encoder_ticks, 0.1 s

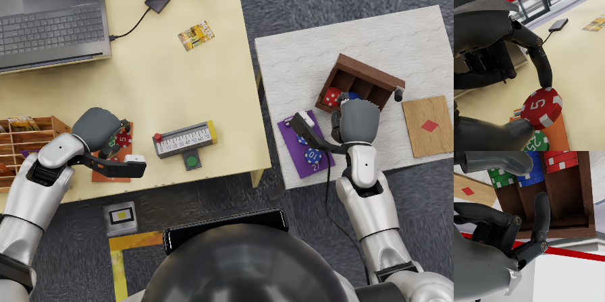R joints 2 -12 5 -84 71 -17 16, 397 -340 111, 56 -8 -82, 76 -35 55, 21, tips 47 114 102, 42 136 120, 16 103 60, 2 115 66, -20 114 63. L joints -37 24 -51 -64 -54 -8 -21, 418 175 97, 1 -9 -100, -73 68 -7, 36, tips 57 -112 107, 46 -158 112, 21 -111 51, 1 -118 56, -19 -119 55. Camera 153 -28 1260, 16 -3 -99, -19 -98 0
2066,1914,2108,1092,2854,1859,2233,21,47,114,102,42,136,120,16,103,60,2,115,66,-20,114,63,1630,2323,1471,1324,1434,1953,1810,36,57,-112,107,46,-158,112,21,-111,51,1,-118,56,-19,-119,55

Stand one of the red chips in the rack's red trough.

2026,1934,2176,1079,2854,1887,2178,25,47,115,102,42,136,120,16,103,60,2,115,66,-20,114,63,1653,2309,1511,1237,1555,1845,1793,15,57,-111,108,46,-158,112,21,-111,51,1,-118,56,-19,-119,54
